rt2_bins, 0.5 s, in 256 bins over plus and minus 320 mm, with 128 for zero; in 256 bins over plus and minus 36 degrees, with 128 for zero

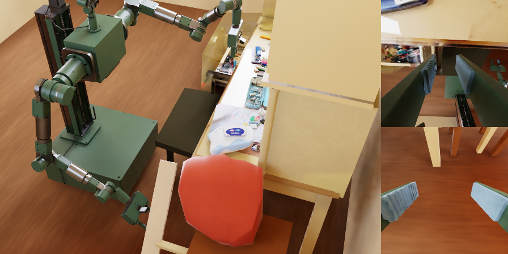R 495 -401 -557, 71 -1 -70, 0 -100 1, 86. L 688 301 69, 0 0 -100, 5 -100 0, 31. Base. Camera 1125 -1521 1308, -25 68 -69, 94 35 0

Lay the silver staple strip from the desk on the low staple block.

0 128 128 128 128 128 128 0 128 128 128 128 128 128 165 137 124 128
